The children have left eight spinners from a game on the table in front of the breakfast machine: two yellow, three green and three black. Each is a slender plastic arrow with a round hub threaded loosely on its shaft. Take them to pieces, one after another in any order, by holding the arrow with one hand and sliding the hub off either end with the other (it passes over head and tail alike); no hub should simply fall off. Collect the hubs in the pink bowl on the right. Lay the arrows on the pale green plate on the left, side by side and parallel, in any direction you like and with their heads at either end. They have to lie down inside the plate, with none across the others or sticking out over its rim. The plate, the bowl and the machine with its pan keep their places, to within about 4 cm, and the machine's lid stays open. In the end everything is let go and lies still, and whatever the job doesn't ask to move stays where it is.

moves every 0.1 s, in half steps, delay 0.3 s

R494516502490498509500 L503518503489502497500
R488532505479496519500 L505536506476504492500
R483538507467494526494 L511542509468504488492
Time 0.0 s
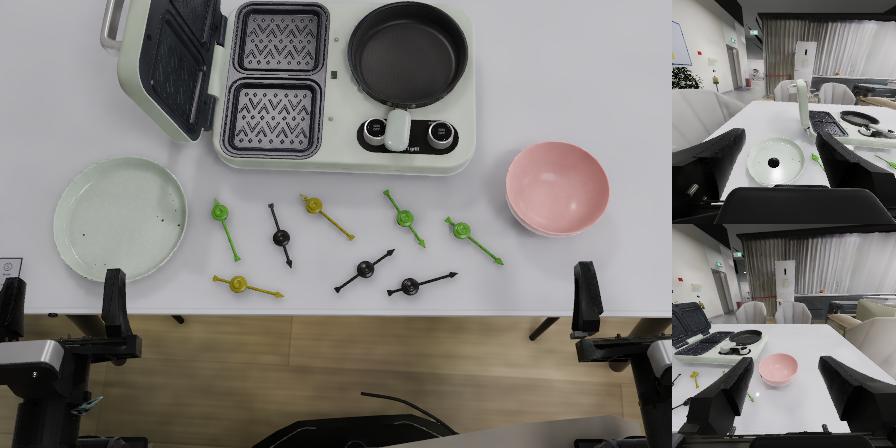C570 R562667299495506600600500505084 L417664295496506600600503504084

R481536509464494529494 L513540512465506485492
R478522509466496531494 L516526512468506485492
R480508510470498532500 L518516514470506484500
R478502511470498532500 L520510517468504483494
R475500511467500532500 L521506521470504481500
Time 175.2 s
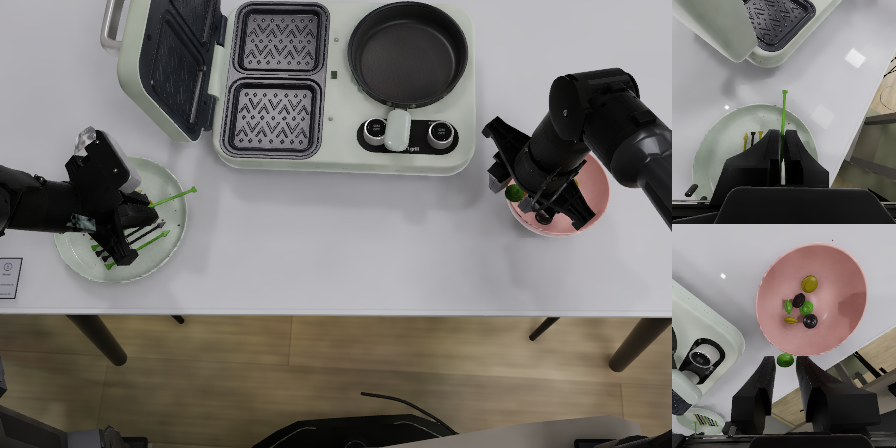C570 R542695330491600500567506426024 L421699328548584525553495415002

R559510533508498491490 L446508511491498490499
R545512530506498492490 L463508503492500491499
R533520525505498493490 L477516501492500491499
R523526523505498493490 L487520498492502491499
R520530520503498495490 L493522498494502490499
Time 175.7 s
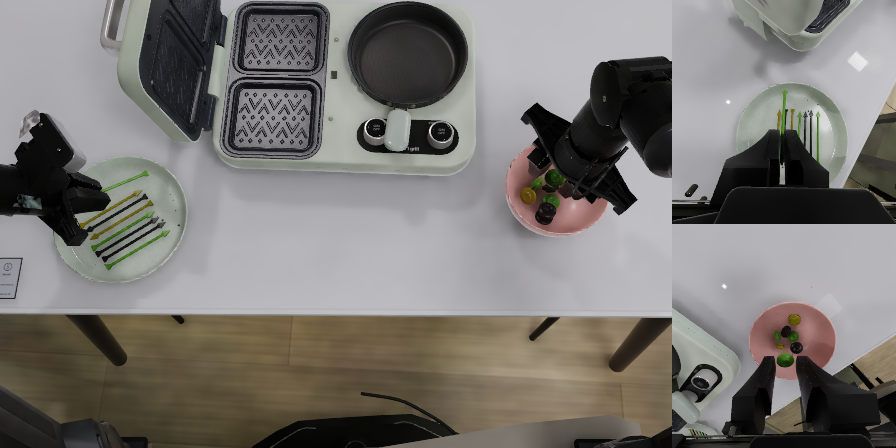C570 R554695334496600504568505427024 L406701333548584525557492418002

R517528517 L496520496495502491499
R515526511 L500512497496502493499
R511524509 L504510496496502493499
R509526508 L507510499498502494499
R507526507 L509514498498502494499
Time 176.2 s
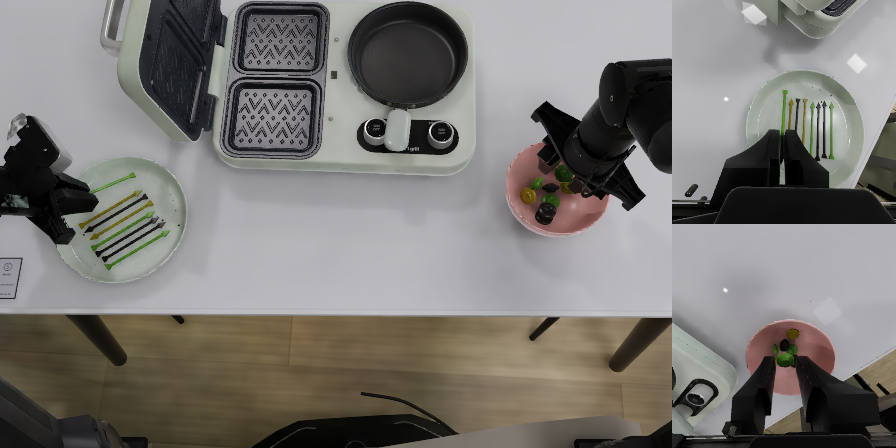C570 R556698337497600505568506427024 L402705333549584523558489419002

R507528507 L509514498499502493499
R507524507 L510512496499502493499
R507518507 L510506496499502493499
R507512507 L512502495499500493499
R505510506502500496514 L513498494498500494499
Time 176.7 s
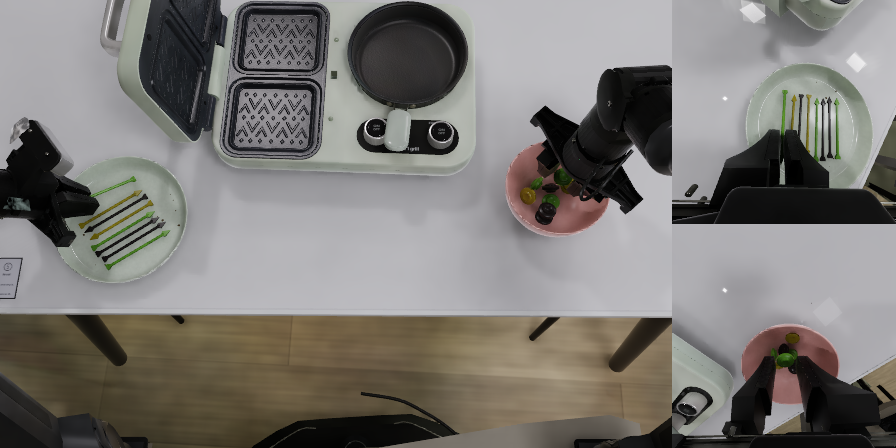C570 R557702337497600505568506427024 L401708334549584523557489419002

R507510505502500496508 L513498494496500493499
R507510505 L513498494496500493499
R504508504 L515498492496502493499
R503504503 L513498494496502493499
L513498494496502493499
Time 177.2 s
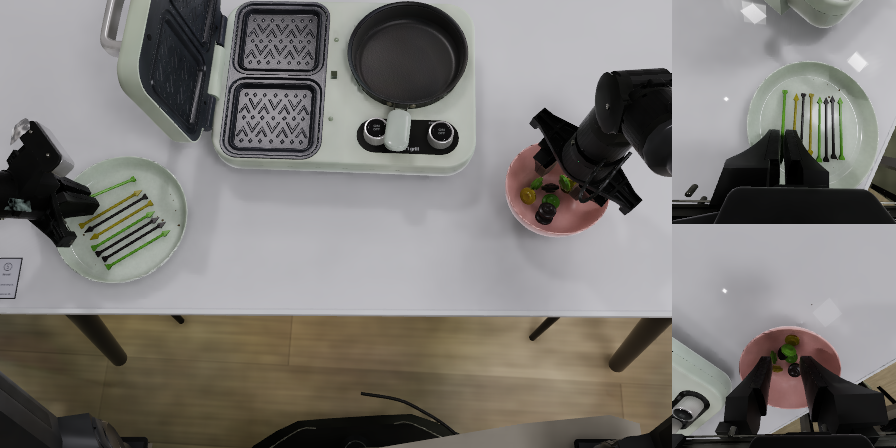C570 R557702337498600505568505427033 L401709334548584523557490419002

L512498495498500494499
L506498498499500496514
L504500499499500499509
L501500499500500500505
hold
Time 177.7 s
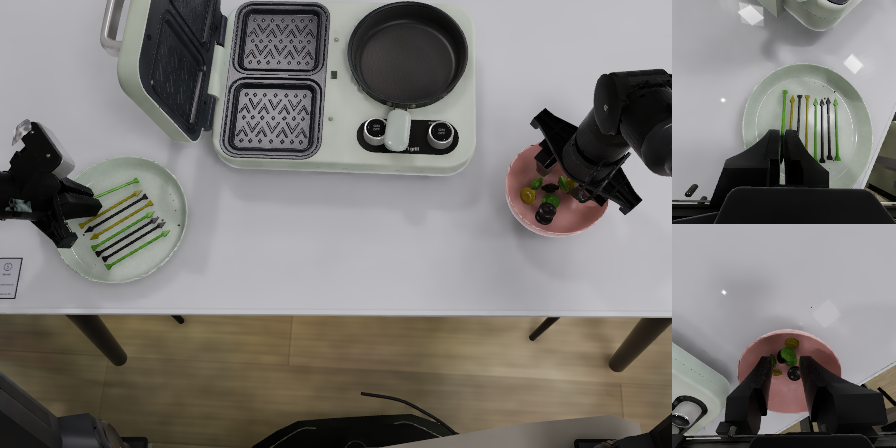C570 R558703337499600505568505427032 L402708333550583522557488418004

hold
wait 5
R500474500 L500474500
R500448497 L500448500504500502500
R501420486506500500500 L504420486510500502509
R502402472507500502500 L504404475514502504509
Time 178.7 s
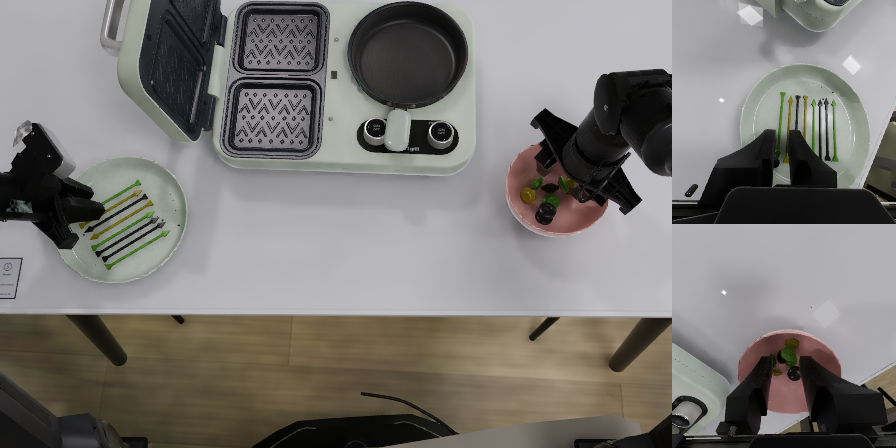C570 R558703338499600506568505427032 L403708333551583522557487419012

R503412458508500501508 L504416459514502504525
R503428452506500500508 L507432451511502503521
R502458463 L504462465508502503510
R503482476 L500482482
R501498489 L496496493
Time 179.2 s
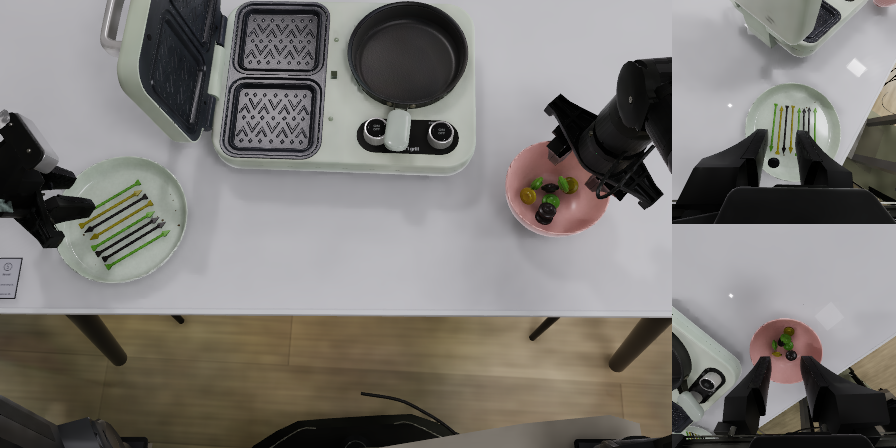C570 R558688334498599511568509427037 L404693329550582529557494418035

R499502493 L495500497
R499500493 L495500497
R500500494 L496500498
R500500494 L496500498
hold
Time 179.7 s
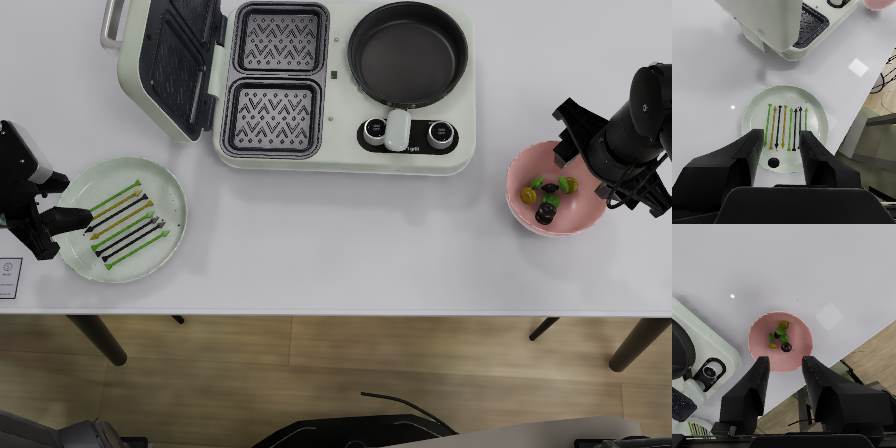C570 R558685331498599512568510427039 L405690326550581531557496418040

hold
hold
hold
hold
hold
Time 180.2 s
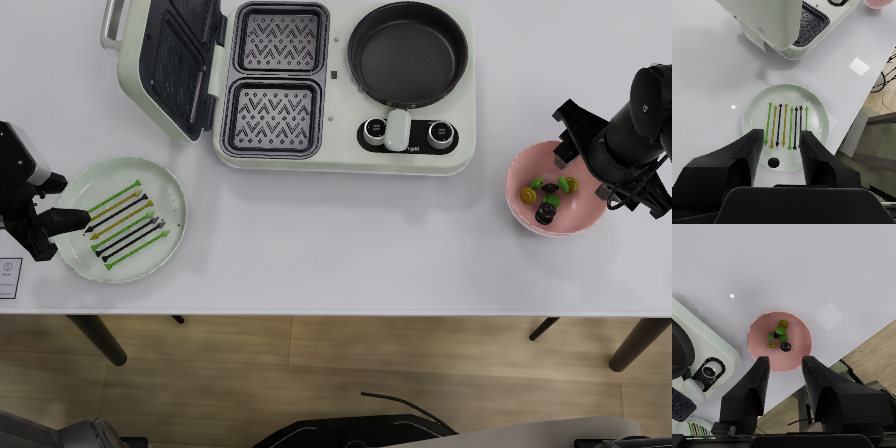C570 R558685331498599511568509427039 L404690326549581531557497418040

hold
hold
hold
hold
hold
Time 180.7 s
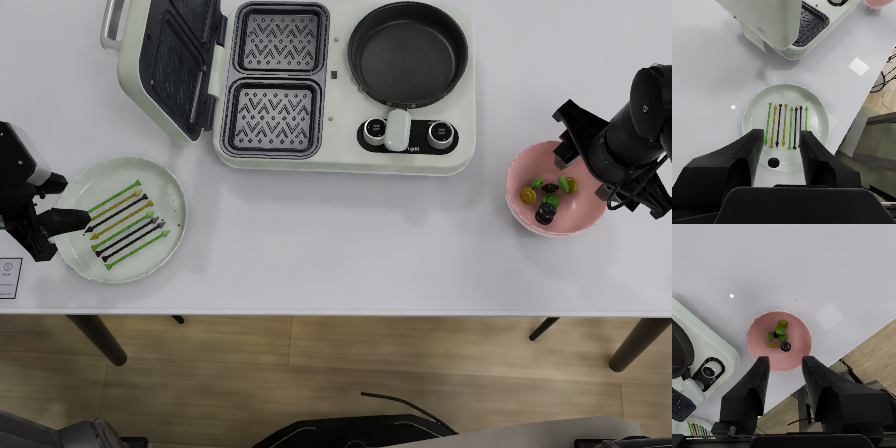C570 R558685331498599511568509427039 L404690326549581531557497418040

hold
hold
hold
hold
hold
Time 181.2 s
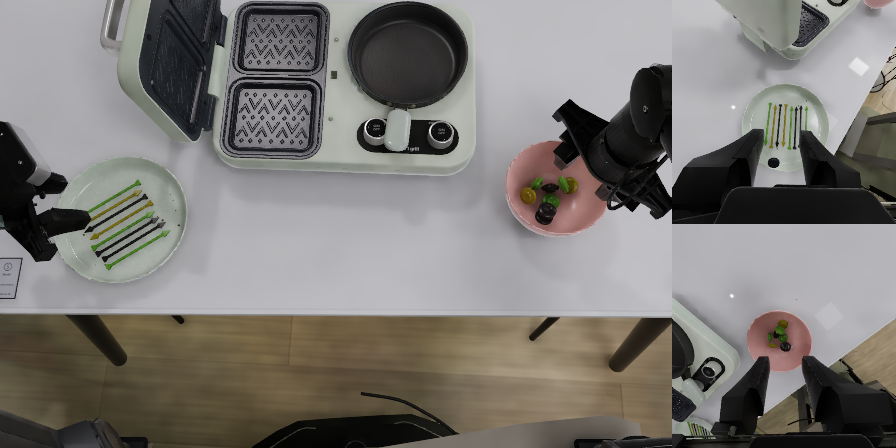C570 R558685331498599511568509427039 L404690326549581531557497418040

done
